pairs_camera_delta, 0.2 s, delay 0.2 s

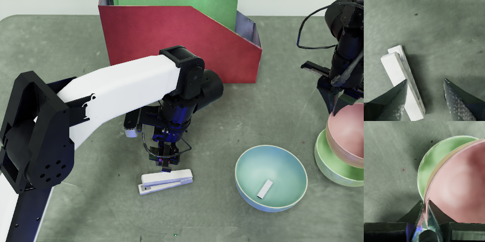R 312 -21 704, 9 68 73, 68 49 -54, 3. L -44 72 734, -25 61 75, 6 -77 64, 41. Camera 691, 0 -62 -78

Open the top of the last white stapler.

R: position x=+0 y=+0 z=+0 rotation rx=-0.1 ry=+0.0 rz=-0.1 grip=-3 | L: position x=-11 y=+20 z=-19 rotation rx=-0.1 ry=-9.7 rz=-7.1 grip=+1
